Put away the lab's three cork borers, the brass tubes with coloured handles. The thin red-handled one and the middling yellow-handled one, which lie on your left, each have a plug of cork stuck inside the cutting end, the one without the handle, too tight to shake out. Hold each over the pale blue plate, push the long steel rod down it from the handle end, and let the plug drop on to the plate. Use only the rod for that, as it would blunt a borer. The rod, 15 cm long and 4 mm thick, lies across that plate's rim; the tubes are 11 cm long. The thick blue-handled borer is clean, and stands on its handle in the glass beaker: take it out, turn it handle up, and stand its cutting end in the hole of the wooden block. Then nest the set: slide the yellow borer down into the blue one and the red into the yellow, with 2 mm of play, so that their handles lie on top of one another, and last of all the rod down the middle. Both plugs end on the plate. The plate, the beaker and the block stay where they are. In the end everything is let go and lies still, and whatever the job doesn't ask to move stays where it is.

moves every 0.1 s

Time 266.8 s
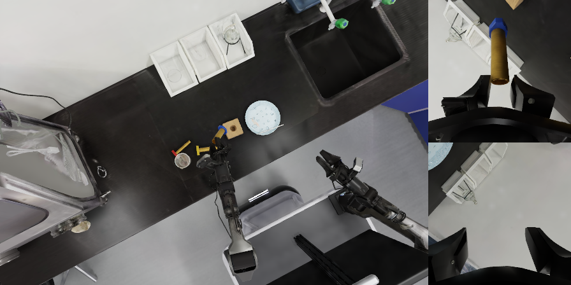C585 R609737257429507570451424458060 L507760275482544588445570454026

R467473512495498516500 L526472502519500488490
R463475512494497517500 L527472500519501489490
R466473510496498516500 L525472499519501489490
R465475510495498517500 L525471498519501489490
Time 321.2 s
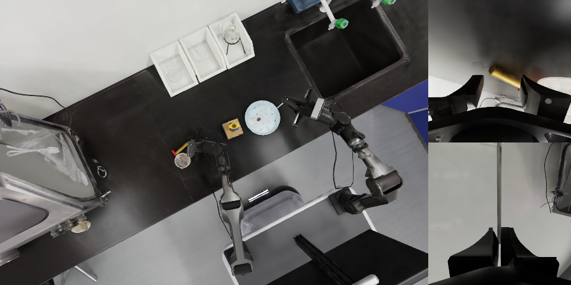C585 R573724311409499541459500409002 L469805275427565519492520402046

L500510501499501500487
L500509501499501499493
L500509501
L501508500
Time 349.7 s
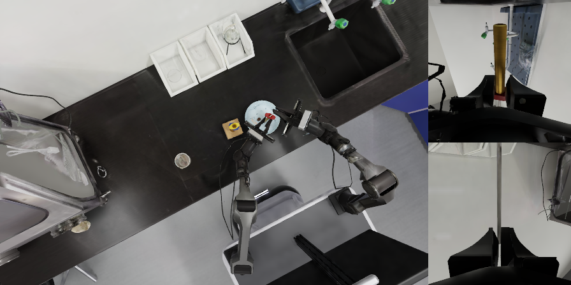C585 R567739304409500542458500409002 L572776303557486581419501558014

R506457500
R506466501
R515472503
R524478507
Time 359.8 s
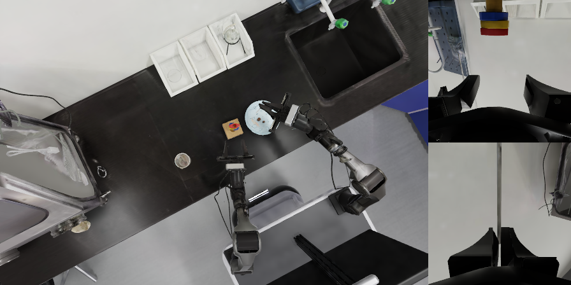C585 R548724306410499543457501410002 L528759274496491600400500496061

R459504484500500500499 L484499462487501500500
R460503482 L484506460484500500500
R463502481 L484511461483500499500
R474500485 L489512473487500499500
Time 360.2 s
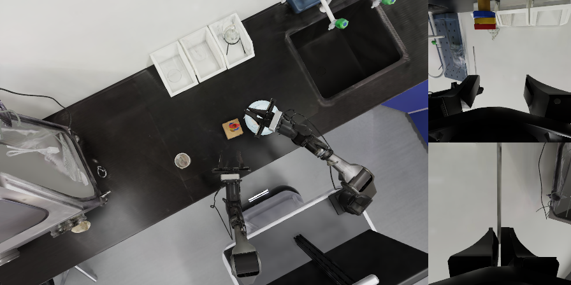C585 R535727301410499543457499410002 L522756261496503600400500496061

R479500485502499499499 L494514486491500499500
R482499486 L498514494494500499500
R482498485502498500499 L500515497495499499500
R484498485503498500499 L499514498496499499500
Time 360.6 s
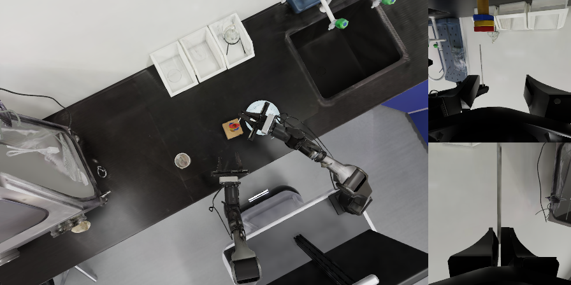C585 R530729299410500543457498410002 L521756259497506600400499497061

R486497486503498500499 L499514498496499499500
R489497487504498500499 L499514498496499499500
R492496489504498500499 L499512499497499499500
R494497490504498500499 L499509499
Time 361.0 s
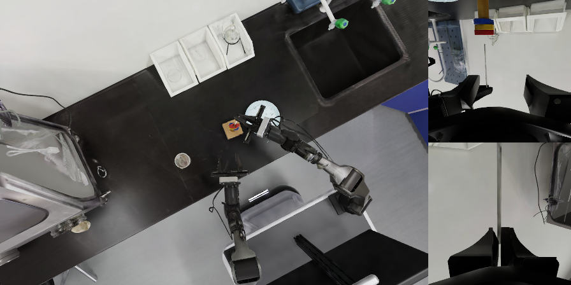C585 R527732296410501543457497410002 L521758258497508600400500497061

R495497489504498500499 L499507500
R494497488504498500499 L500506501
R495497489504497500499 L501504501
R496496490504497500499 L501502500
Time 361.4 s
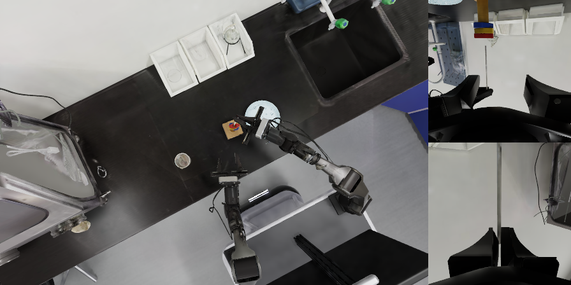C585 R526733295410501544456497410002 L521759258496509599400501496061

R497495491504497500499
R497494491504497500499
R498493491505497500499
R498493490505497500499
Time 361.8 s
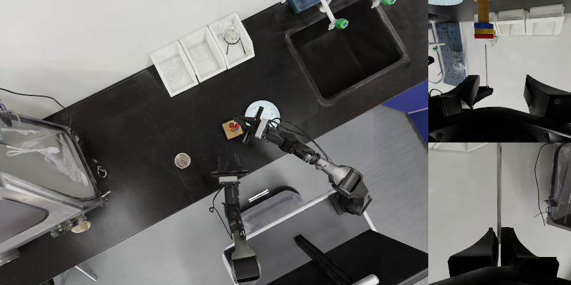C585 R526734295410502544456497410002 L521759258496509599400501496061

R498492491504497500499
R498490493503498501499
R499490494502498501499
R500491496
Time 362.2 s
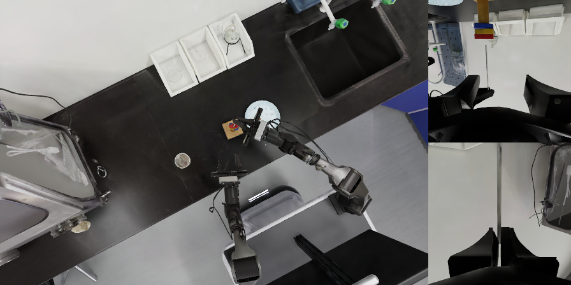C585 R525733293409501541459501409002 L521759258496509599400500496061

R501494499
R501497501
hold
R501500502
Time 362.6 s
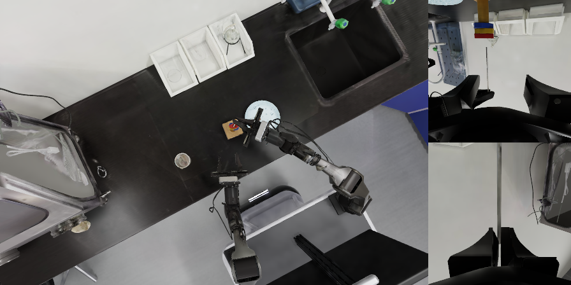C585 R525732293409500541459501409002 L521759258496509599400500496061

hold
R501500502
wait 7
R500503501
R501506501
R502509502
R503512502
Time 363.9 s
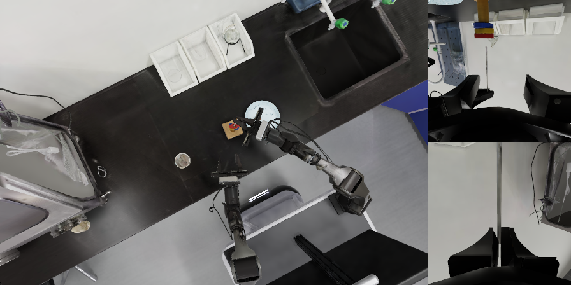C585 R525732294409500541459500409002 L521759258496509600400500496061

R502514502
R501513501
R500516501
R499521501
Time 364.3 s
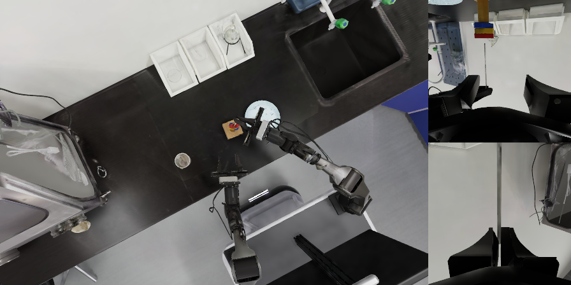C585 R526735294409500542458500409002 L521759258496509600400500496061

R499527501
R498533500
R497538500
R497541499
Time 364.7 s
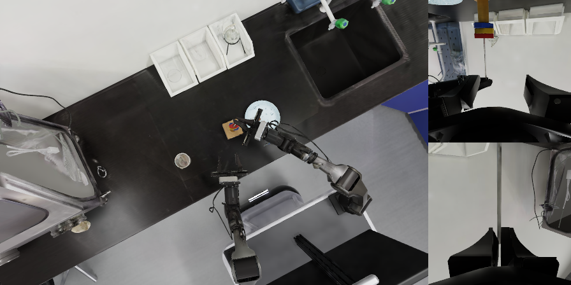C585 R526743295409501542458500409002 L521759258496509600400500496061

R497544498
R497545498
R497531497
R497528496
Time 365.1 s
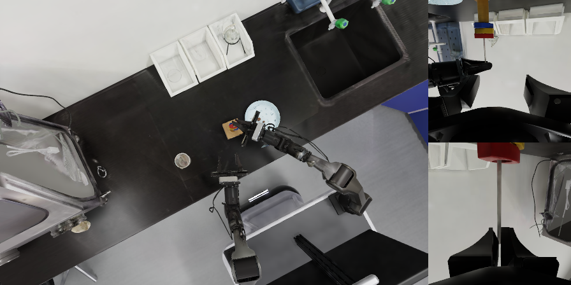C585 R526756295409502542458500409002 L521759258496509600400500496061

R497524495
R497522495501499503499
R497522495
R497520495
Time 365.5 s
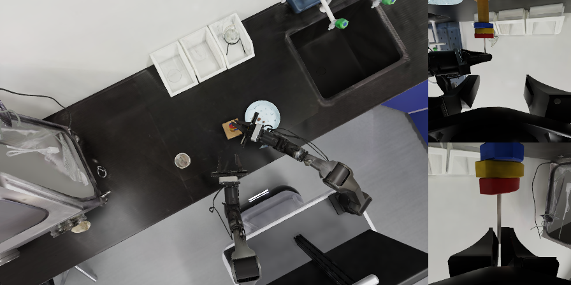C585 R526761296409501542458500409002 L521759258496509600400500496061

R498517494
R498514494
R498512494
R498511494
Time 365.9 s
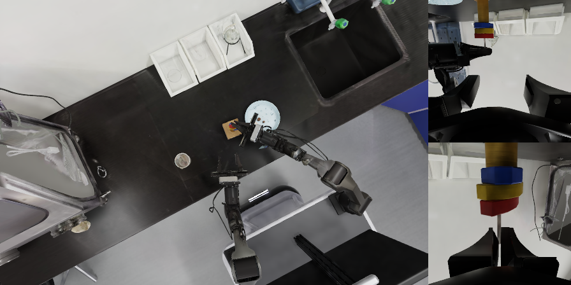C585 R526766296409501542458499409002 L521759258496509600400500496061

R498512494
R498512494
R498510494
R498507494
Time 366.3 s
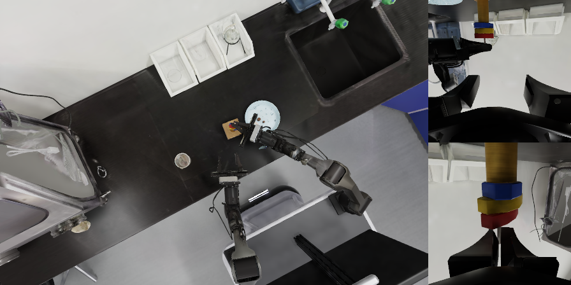C585 R526768295409501542458499409002 L521759258496509600400500496061

R498504494
R498503494
R498503494
R498503495
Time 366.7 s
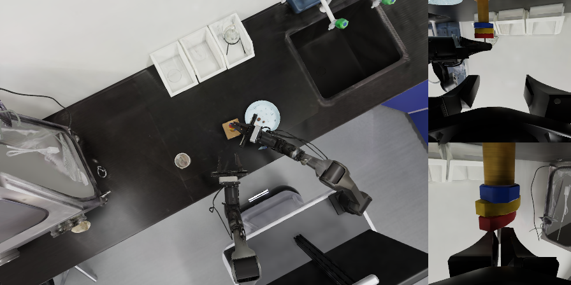C585 R526769295409500542458500409002 L521759258496509600400500496061

R499502497
R499501498
hold
hold
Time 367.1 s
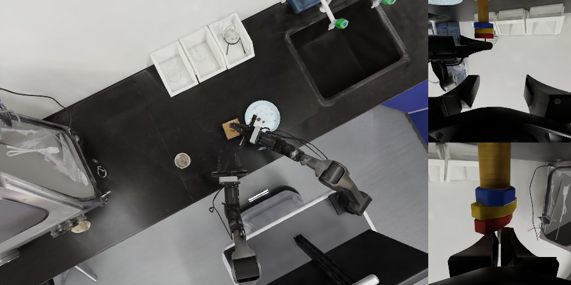C585 R525769294409500541459500409002 L521759258496509600400500496061

hold
R500500500500500500535
R500500500500500500535
R500500500500500500525
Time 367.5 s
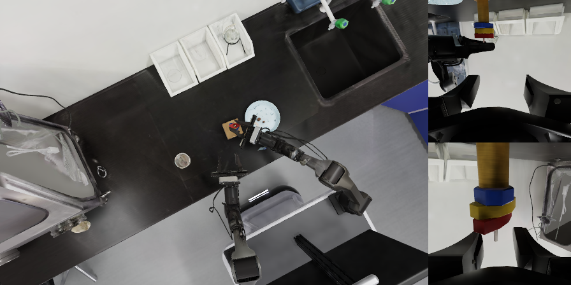C585 R525769294409499541459500409033 L521759258496509600400500496061

R500500501500500499505
R501500501
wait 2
R506499499
R512498498
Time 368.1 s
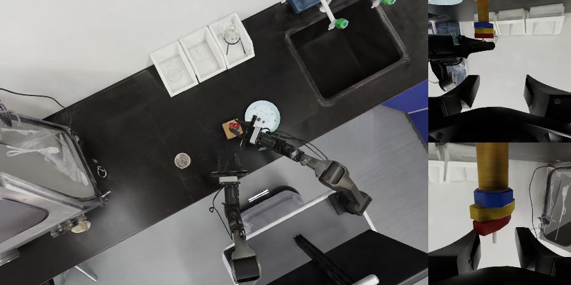C585 R526770293409501541459499409035 L521759258496509600400500496061

R522492493
R529484490
R534479488
R533478488503500502500
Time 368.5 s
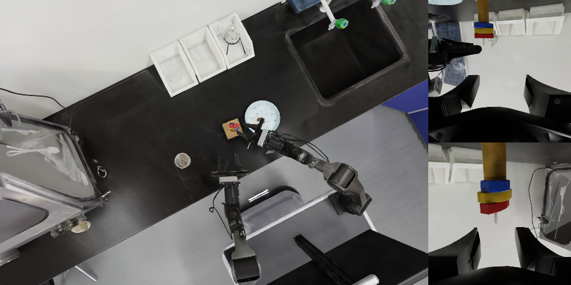C585 R535767290409502541459498409035 L521759258496509600400500496061

R529480489502500502500
R518487493
R515491494
R514493495
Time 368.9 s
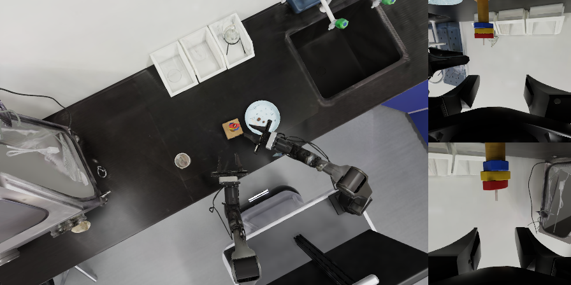C585 R542762287409500541459498409035 L521759258496509600400500496061

R515494495
R513494496
R510496497
R509497497
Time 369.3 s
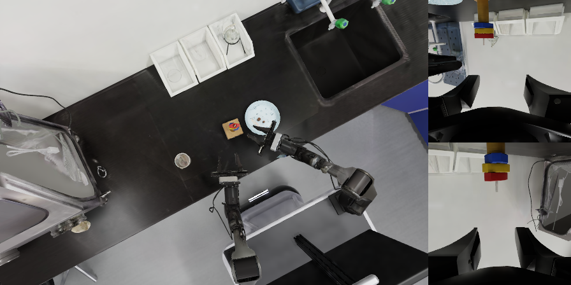C585 R545759285409500542458498409035 L521759258496509600400500496061

R509499498
R509499498
R508499498
R506500499
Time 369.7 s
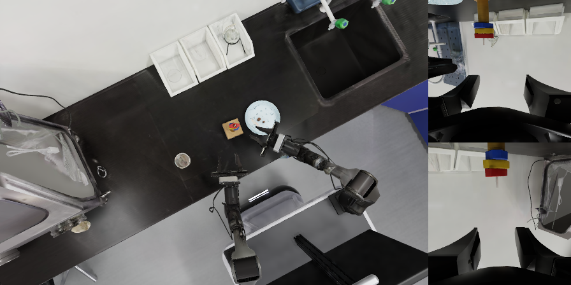C585 R548758284409500541459499409035 L521759258496509600400500496061

R503502500
R502503501
R501504501
R501504501
R501504501
R501504501
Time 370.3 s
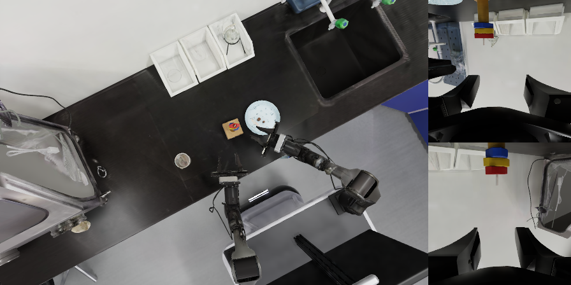C585 R548757284409499541459499409035 L521759258496509600400500496061

R500504501
R500504501
R500504500
R500503500
R500503500
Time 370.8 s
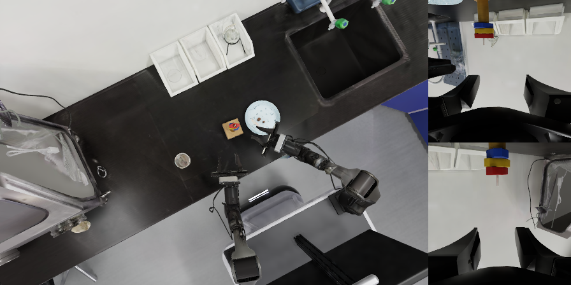C585 R548758284409499541459499409035 L521759258496509600400500496061

R500502500
hold
hold
hold
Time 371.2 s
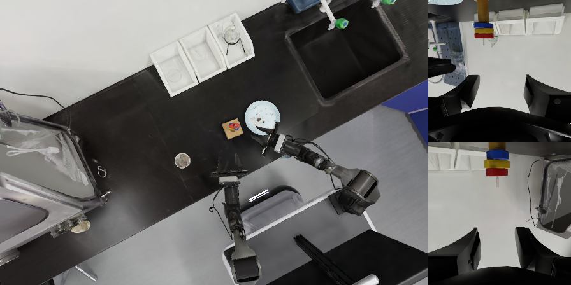C585 R548758284409499541459499409035 L521759258496509600400500496061

hold
hold
hold
hold
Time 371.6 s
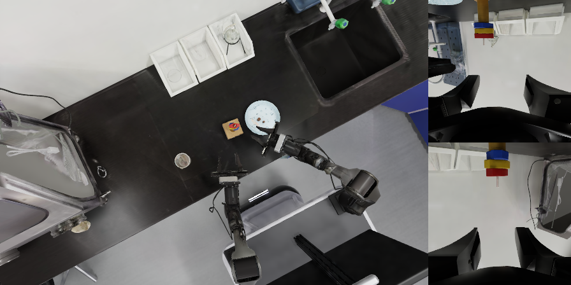C585 R548758284409499541459499409035 L521759258496509600400500496061

hold
hold
hold
hold
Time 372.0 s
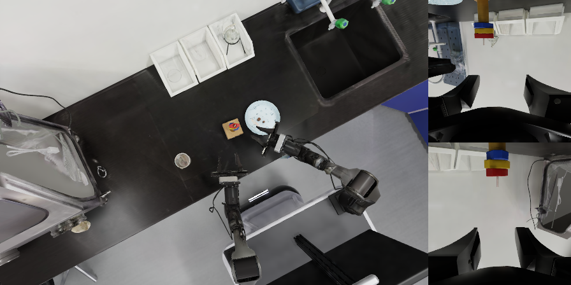C585 R548758284409499541459499409035 L521759258496509600400500496061

hold
hold
hold
hold
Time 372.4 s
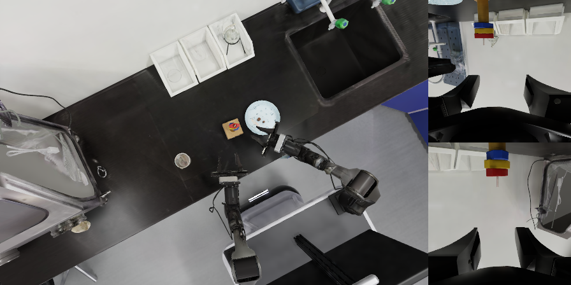C585 R548758284409499541459499409035 L521759258496509600400500496061

done
